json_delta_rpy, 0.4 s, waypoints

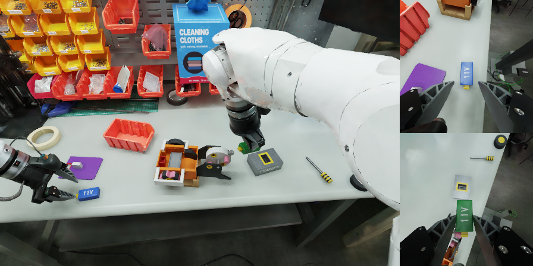R 491 -166 174, 7 -29 -96, -95 -30 2, 32. L 476 364 55, 4 -47 -88, -100 -10 1, 47. Camera 96 17 658, 68 -8 -73, -12 -99 0

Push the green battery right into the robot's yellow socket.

{"right": {"position": {"x": 29.0, "y": 130.9, "z": 45.4}, "rotation": {"roll": -0.7, "pitch": -3.9, "yaw": 28.1}, "grip": 0.00}, "left": {"position": {"x": 0.0, "y": 0.1, "z": -0.1}}}
